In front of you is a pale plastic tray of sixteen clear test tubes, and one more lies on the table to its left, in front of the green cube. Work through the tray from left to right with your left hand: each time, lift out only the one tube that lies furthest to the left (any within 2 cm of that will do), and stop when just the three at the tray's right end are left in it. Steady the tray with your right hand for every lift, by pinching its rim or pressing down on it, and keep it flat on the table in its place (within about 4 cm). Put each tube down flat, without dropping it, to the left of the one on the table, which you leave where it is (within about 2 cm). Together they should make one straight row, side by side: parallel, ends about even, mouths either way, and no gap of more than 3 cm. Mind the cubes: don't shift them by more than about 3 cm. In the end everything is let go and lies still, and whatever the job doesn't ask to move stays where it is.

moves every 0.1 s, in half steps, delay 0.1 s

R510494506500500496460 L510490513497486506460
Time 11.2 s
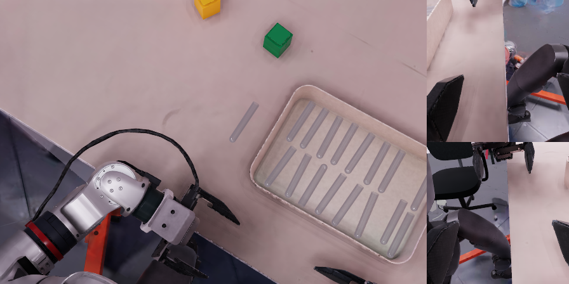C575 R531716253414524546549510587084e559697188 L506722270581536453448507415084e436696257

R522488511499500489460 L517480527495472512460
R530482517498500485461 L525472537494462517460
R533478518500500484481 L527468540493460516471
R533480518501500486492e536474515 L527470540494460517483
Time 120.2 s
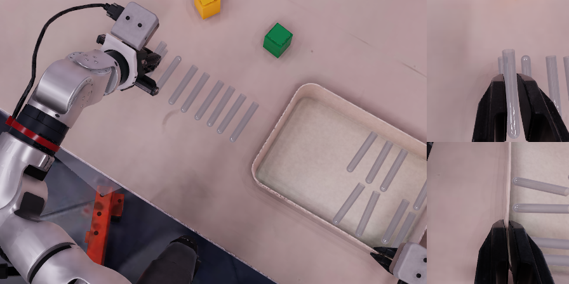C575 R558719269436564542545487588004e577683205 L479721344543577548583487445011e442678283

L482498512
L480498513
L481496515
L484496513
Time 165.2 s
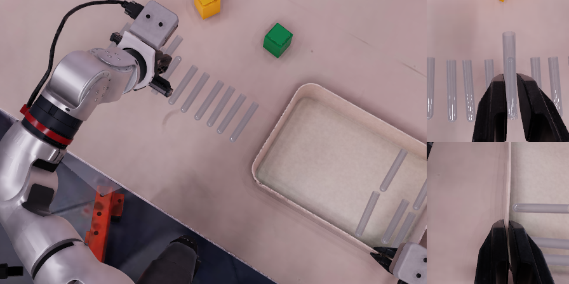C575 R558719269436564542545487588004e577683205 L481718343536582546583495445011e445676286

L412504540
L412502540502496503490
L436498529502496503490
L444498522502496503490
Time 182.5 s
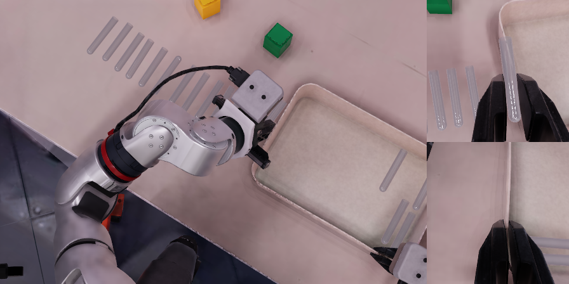C575 R558719269436564542545487588004e577683205 L520714317555574539571483432011e460692286

L422506553502492508490
L422506553503490510490
L420506554503490510490
L419504552503490510490
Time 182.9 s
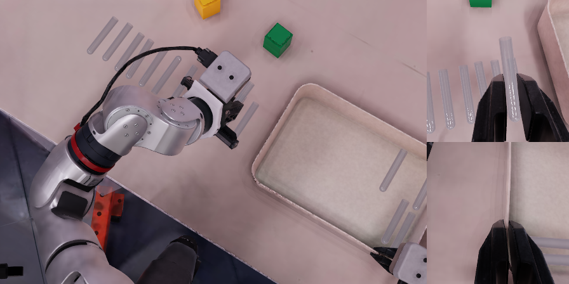C575 R558719269436564542545487588004e577683205 L509715324551576542573488433011e453689285

L419504552503490510490
L419504552503490510490
L416504554504490511490e463456495
L417502553504488511490e468458495
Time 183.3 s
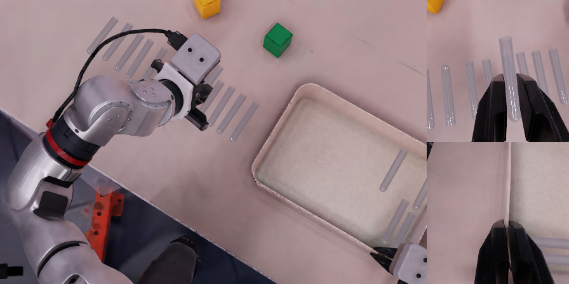C575 R558719269436564542545487588004e577683205 L497716331545578544575493435011e447684285

L418506550503490510490
L419506552502490508490
L416502554506488510490
L414502555506488510490
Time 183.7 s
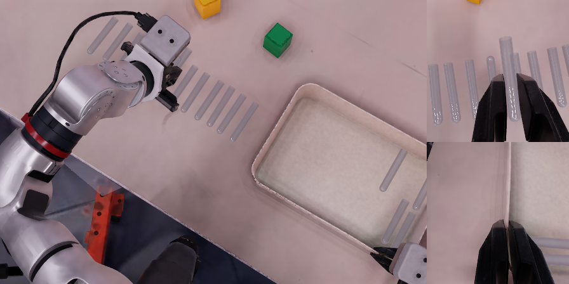C575 R558719269436564542545487588004e577683205 L485718338539580546578498437011e443678284

L414498555506490510490
L411496554507490512490
L411498554507490512490
L408498553507488512490
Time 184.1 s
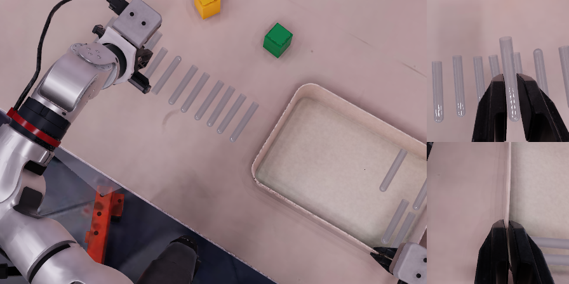C575 R558719269436564542545487588004e577683205 L474719346534581548579503439011e443675285

L409498551507488512490
L430496534506490510490
L437494531505492509490
L444494527504492507490
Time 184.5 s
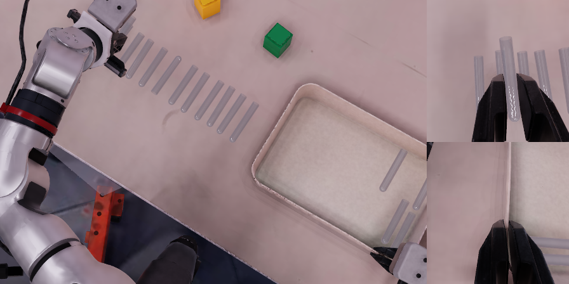C575 R558719269436564542545487588004e577683205 L465720352529581551580508441011e444673287

L440494529504492507490
L449496519502492508490
L454496516503492505490
L458496514503492505490
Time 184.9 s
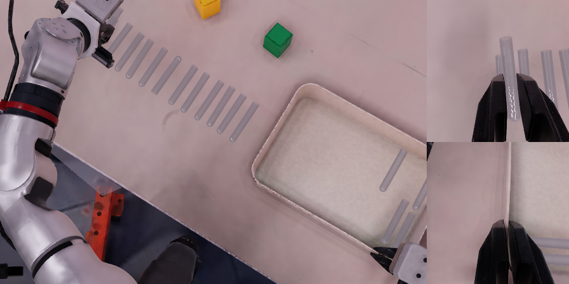C575 R558719269436564542545487588004e577683205 L459720356526581552581511442011e446673288

L459494513503492505490
L461492512503494505490
L465494511502494503490
L465494511502494503490
